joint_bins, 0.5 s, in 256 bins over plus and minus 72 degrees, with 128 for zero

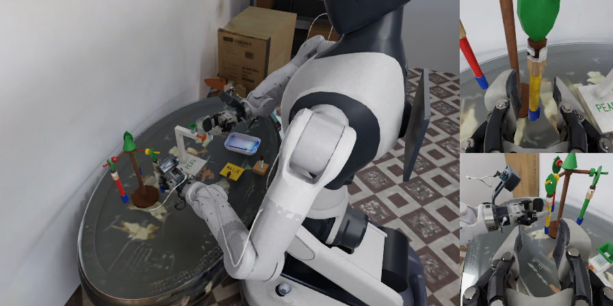R joints -24 -36 -15 -114 -26 5 -15, 402 20 301, 47 88 -9, 88 -47 0, 39. L joints 82 -57 -40 -86 43 25 23, 512 183 182, 98 -19 -6, -18 -98 7, 39. Camera -47 700 958, 34 -64 -69, -89 -47 0

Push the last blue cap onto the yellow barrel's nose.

128 128 128 128 128 128 128 80 144 139 128 110 128 135 135 82
